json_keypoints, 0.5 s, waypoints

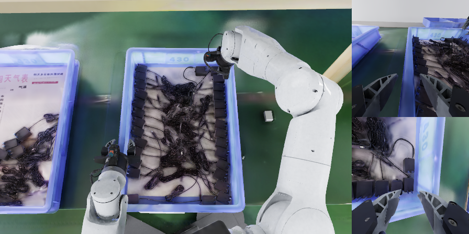R 579 -399 95, 33 -3 -94, 86 -39 32, 43. L 447 64 83, 75 -35 -56, -42 -91 1, 49. Camera 100 14 1036, 34 -16 -93, -42 -91 0
{"right": {"points": [538.8, -395.0, 207.7, 551.3, -386.9, 84.5, 605.8, -411.5, 104.6]}, "left": {"points": [356.7, 106.0, 149.9, 432.6, 32.7, 83.2, 461.4, 95.2, 82.7]}}

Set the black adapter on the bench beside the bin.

{"right": {"points": [547.6, -396.4, 191.6, 560.1, -388.4, 68.5, 613.7, -412.6, 88.0]}, "left": {"points": [357.4, 106.6, 147.4, 440.8, 50.3, 80.2, 454.3, 79.0, 80.3]}}
